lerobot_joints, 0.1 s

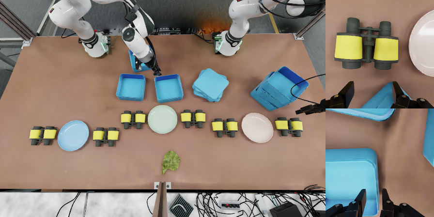R joints 51 14 11 -136 41 166 105, 264 -15 113, -5 37 -93, -99 -15 0, 29. L joints 9 34 25 -95 -25 119 45, 570 841 138, 0 -16 -99, 1 -99 16, 64. Camera 823 19 936, -33 -1 -94, 0 100 -1
{"right_j1.pos": 51.3, "right_j2.pos": 14.0, "right_j3.pos": 11.1, "right_j4.pos": -136.0, "right_j5.pos": 41.3, "right_j6.pos": 166.5, "right_j7.pos": 105.3, "right_grip.pos": 33, "left_j1.pos": 9.2, "left_j2.pos": 34.1, "left_j3.pos": 25.4, "left_j4.pos": -95.5, "left_j5.pos": -24.9, "left_j6.pos": 119.3, "left_j7.pos": 44.9, "left_grip.pos": 71}

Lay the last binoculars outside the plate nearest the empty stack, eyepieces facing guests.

{"right_j1.pos": 51.3, "right_j2.pos": 14.0, "right_j3.pos": 11.1, "right_j4.pos": -136.0, "right_j5.pos": 41.3, "right_j6.pos": 166.5, "right_j7.pos": 105.3, "right_grip.pos": 33, "left_j1.pos": 9.0, "left_j2.pos": 32.3, "left_j3.pos": 25.4, "left_j4.pos": -96.5, "left_j5.pos": -24.9, "left_j6.pos": 118.0, "left_j7.pos": 45.0, "left_grip.pos": 71}
